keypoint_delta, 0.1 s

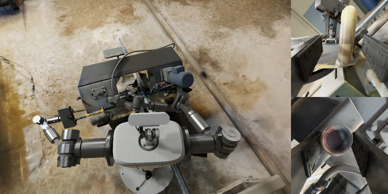R -241 1163 614, -59 59 56, -71 -71 0, 36. L -483 1189 496, 98 -7 21, 20 71 -68, 51. Camera 1875, 0 88 48, 100 0 0

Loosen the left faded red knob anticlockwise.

R500502498489489500512511500 L523499504500497502501504497
